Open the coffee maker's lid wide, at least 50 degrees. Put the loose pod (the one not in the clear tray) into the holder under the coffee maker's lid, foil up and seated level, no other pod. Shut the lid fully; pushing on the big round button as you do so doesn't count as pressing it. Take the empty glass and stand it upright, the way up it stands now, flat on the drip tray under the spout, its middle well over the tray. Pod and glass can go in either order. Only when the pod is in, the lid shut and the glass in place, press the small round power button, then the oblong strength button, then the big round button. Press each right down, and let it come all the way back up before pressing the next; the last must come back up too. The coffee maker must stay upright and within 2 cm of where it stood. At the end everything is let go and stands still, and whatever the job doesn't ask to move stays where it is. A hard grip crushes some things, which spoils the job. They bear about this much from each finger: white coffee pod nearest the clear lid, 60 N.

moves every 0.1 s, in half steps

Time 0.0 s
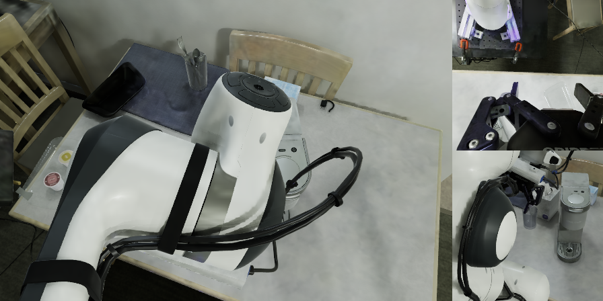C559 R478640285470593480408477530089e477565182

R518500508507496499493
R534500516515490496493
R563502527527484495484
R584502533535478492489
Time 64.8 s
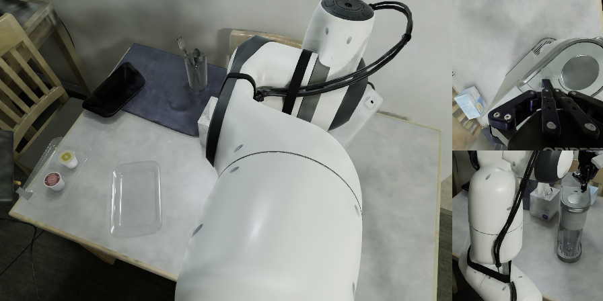C559 R536656347500600500432500426000e494562237

hold
hold
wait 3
R500508496
R500512496
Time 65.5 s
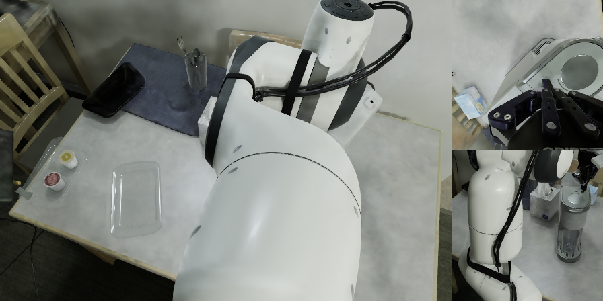C559 R536656347500600500432500426000e494562237

R500514496
R501516498
R500516500
R502516501
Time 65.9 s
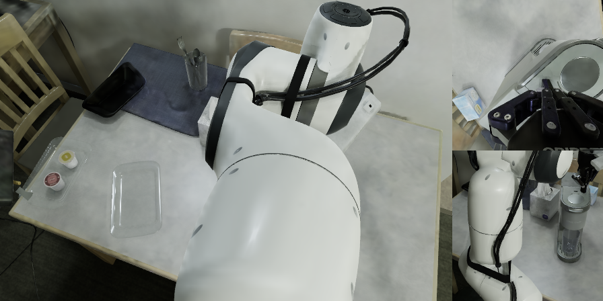C559 R536658346500600500432500426000e494562237

R502518501
R502524501
R502526501
R500532500
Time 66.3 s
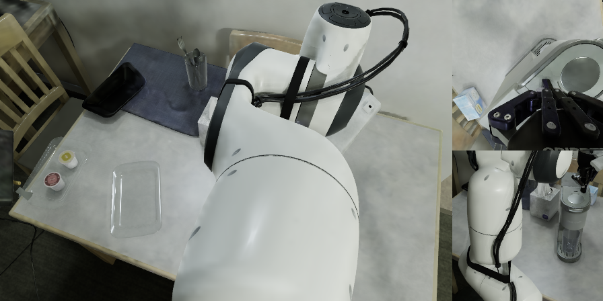C559 R536658346500600501432501426000e494562237

R500538500
R500540500
R500546500
R500500500500500500500
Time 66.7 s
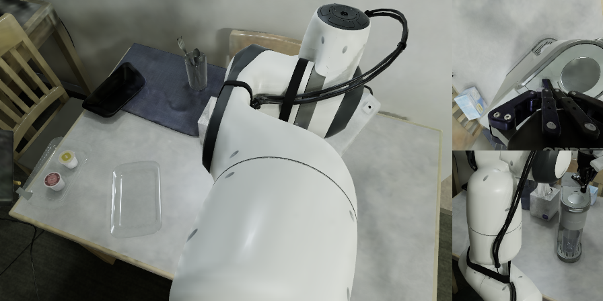C559 R536658346501600501432502426000e493562236

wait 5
R498488499
R496472500
R480472500
R470476499
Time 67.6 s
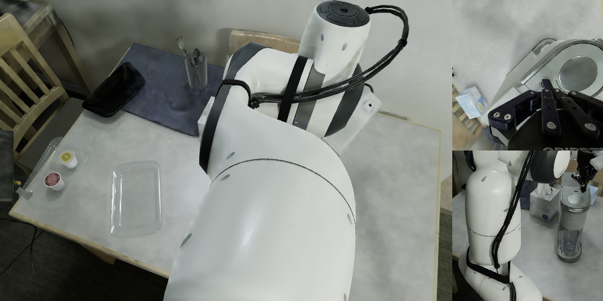C559 R535656346502600502433502426000e493562236

R462482500496500503500
R462488500
R464492501
R475494502
